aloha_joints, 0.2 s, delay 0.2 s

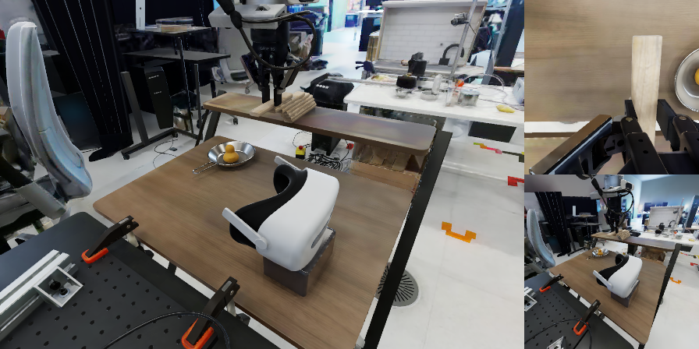R joints 1 29 1 -97 -1 126 0, 672 26 213, 0 0 -100, -5 100 0, 24. Camera 196 -318 404, 65 52 -55, 60 -80 -4
[0.022, 0.498, 0.020, -1.700, -0.013, 2.207, 0.002, 0.27]

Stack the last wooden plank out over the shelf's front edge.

[0.022, 0.498, 0.020, -1.700, -0.013, 2.203, 0.002, 0.70]
